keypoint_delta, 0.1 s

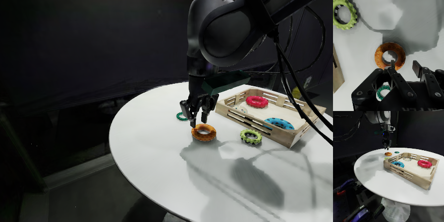R 97 298 450, 0 100 -1, -86 0 -51, 46. Camera 365, -2 49 87, 100 4 0

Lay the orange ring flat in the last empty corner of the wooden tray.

R498527501503500503495500498
